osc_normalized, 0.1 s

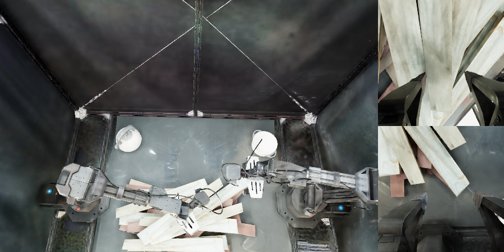R 42 -192 207, -1 26 -97, 100 0 -1, 62. L -94 25 116, -11 -17 -98, -79 -59 19, 55. Camera -190 11 1251, 41 1 -91, 3 -100 0

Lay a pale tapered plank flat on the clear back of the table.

[0.000, 0.000, 0.000, 0.000, 0.000, 0.000, -0.99, 0.004, -0.001, 0.001, 0.000, 0.000, 0.000, -0.70]
